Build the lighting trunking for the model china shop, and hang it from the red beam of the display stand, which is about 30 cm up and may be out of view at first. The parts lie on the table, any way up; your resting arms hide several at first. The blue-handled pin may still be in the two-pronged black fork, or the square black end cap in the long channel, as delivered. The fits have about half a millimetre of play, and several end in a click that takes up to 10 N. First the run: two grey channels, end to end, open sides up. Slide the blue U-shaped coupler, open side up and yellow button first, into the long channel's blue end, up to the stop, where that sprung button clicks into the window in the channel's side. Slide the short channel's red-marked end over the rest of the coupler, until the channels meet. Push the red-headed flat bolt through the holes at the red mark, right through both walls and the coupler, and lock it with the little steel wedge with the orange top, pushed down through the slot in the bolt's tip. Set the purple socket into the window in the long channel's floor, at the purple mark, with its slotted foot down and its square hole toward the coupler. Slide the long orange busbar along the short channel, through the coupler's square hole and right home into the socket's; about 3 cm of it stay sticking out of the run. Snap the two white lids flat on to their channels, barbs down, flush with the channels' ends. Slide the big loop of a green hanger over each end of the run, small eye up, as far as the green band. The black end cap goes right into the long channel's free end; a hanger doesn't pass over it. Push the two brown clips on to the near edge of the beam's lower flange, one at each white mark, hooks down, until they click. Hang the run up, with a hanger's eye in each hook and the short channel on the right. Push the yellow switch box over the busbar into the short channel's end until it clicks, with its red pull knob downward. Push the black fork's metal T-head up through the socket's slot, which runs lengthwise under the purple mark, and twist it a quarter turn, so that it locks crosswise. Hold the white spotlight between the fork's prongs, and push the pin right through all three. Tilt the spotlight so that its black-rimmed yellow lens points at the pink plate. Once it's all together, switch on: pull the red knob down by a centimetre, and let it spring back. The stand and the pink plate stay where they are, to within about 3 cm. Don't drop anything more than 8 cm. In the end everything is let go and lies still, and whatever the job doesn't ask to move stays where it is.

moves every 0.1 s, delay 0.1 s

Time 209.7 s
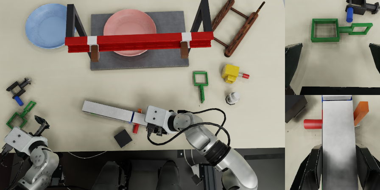C575 R501709284436575518525498597038e558665242 L402703278436550558561487578089e413660214

L496500496
L498500497
L498500497
L498500497
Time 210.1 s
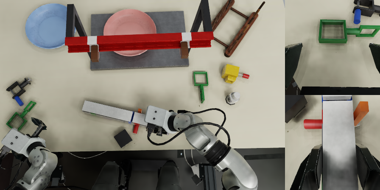C575 R501709284436575518525498597038e558665242 L402703277435550557560487579089e413660213

hold
hold
hold
hold
